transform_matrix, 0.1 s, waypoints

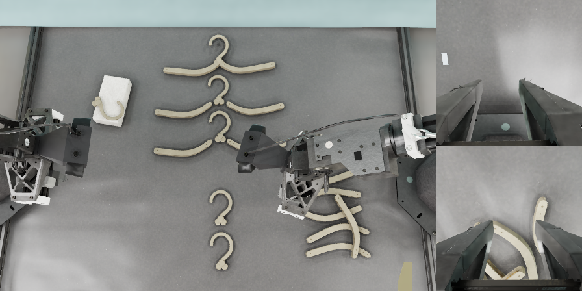R -5 -157 62, 0 0 -100, 96 -29 -1, 34. L -1 271 136, 0 -17 -99, -100 1 0, 29. Camera -154 -12 818, 28 1 -96, 2 -100 0
right matrix: 0.285 0.958 -0.004 -0.005 0.958 -0.285 0.005 -0.157 0.003 -0.005 -1.000 0.062; gripper: 0.034
left matrix: -0.015 -1.000 -0.002 -0.001 -0.986 0.015 -0.169 0.271 0.169 0.000 -0.986 0.136; gripper: 0.029

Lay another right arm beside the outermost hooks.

right matrix: -0.434 0.901 0.001 -0.045 0.901 0.434 -0.015 -0.215 -0.014 -0.006 -1.000 0.054
left matrix: -0.014 -1.000 -0.008 -0.002 -0.988 0.016 -0.157 0.270 0.157 0.005 -0.988 0.134; gripper: 0.030
